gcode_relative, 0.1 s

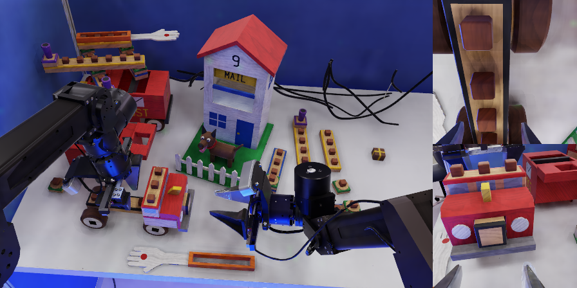R 419 -40 86, 22 96 -18, 97 -23 -7, 44. L 446 137 75, 0 -16 -99, 99 -13 2, 44. Camera 8 -6 701, 68 -4 -73, -2 -100 3

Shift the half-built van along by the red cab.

T1 G91 G1 X-4.4 Y-25.3 Z4.4 A-3.0 B2.7 C-9.0 S44.1
T2 G91 G1 X-3.0 Y1.0 Z18.2 A-0.1 B-0.1 C0.0 S44.9
